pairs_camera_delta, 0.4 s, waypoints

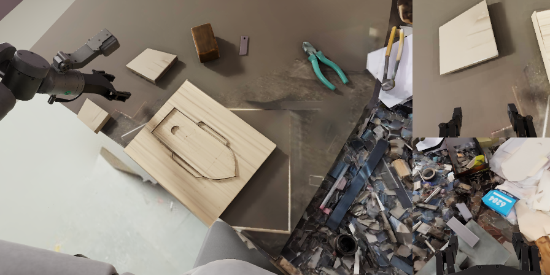R 695 185 442, -2 -55 83, 99 -14 -6, 72. L -231 -134 769, 41 -9 91, 68 69 -24, 62. Camera 702, -13 -35 -93

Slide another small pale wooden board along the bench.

L: position x=+38 y=-20 z=+1 rotation rx=-0.8 ry=-4.7 rz=-25.1 grip=-1
